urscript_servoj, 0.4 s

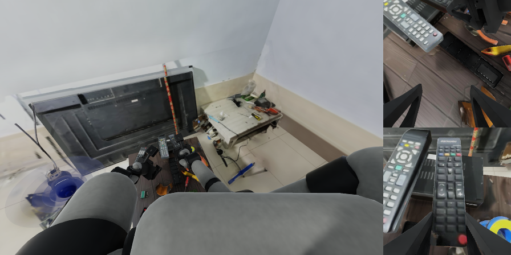R joints 10 -20 -22 -64 -23 21 1, 542 132 70, 68 35 -65, 46 -89 -1, 37. L joints 35 48 10 -131 13 39 -28, 407 241 116, 53 -35 -77, -55 -84 0, 61. Torso joints 360. Base. Camera 63 59 755, 70 0 -71, 0 -100 1
servoj([0.1799, -0.3564, -0.3843, -1.1226, -0.3975, 0.3653, 0.0108]) # right
rq_move(150) # right
servoj([0.6061, 0.8336, 0.1726, -2.2816, 0.2199, 0.6825, -0.4893]) # left
rq_move(82) # left
set_torso([0.360])
set_base([0.000, 0.000, 0.0000])

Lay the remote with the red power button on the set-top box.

servoj([0.1644, -0.4020, -0.3227, -1.0386, -0.4547, 0.3041, 0.0237]) # right
rq_move(169) # right
servoj([0.6129, 0.8002, 0.1726, -2.2918, 0.2250, 0.7114, -0.4533]) # left
rq_move(78) # left
set_base([0.000, 0.000, 0.0002])
